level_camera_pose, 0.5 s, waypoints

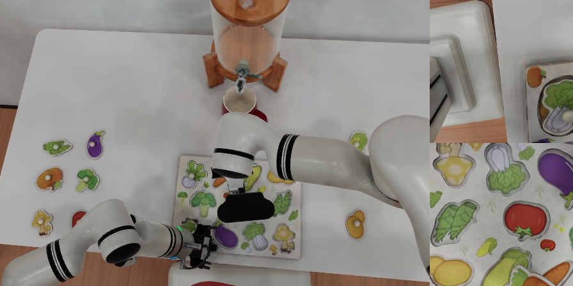R -2 784 159, -2 99 11, -99 0 -10, 13. L -50 820 -7, 39 92 -7, 18 -1 98, 0. Camera 836, -5 96 28, 100 5 0
R499696290498599511401500490013 L487705248539592493518499598000

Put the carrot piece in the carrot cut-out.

R495697289491599505451500413000
